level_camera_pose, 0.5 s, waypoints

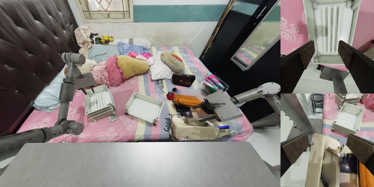R 351 487 265, -71 71 -3, -4 0 100, 78. L -406 540 485, -2 100 4, 92 0 38, 49. Base. Head 0 49. Camera 774, 0 75 66, 100 0 0
R588622316429571497496500600078 L399635371498600504592500538049 B500500500 E500500

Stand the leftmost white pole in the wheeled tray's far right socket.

L395654366516591461592500539022
